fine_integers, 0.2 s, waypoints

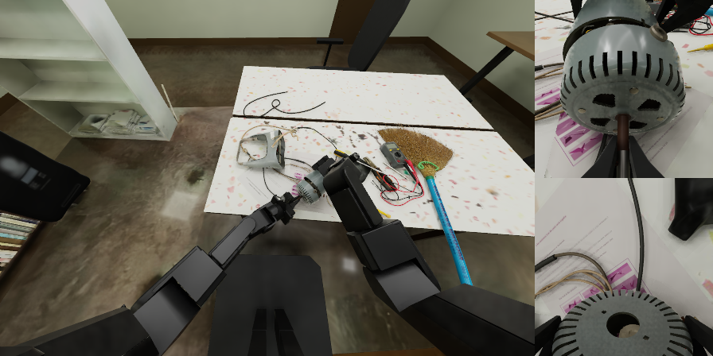R 544 -201 81, 43 0 -90, -69 -65 -33, 89. L 456 -88 42, 56 -79 -25, -82 -58 0, 8. Base. Camera 216 29 620, 51 0 -86, 1 -100 1
54419,-20129,8060,-26301,12196,-5985,8878,45638,-8790,4180,18856,-9710,14521,780,0,0,0

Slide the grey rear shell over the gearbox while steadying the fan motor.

54156,-20051,7984,-26296,12176,-5958,7813,45860,-8209,3835,19009,-9768,14530,0,-1,-1,-5
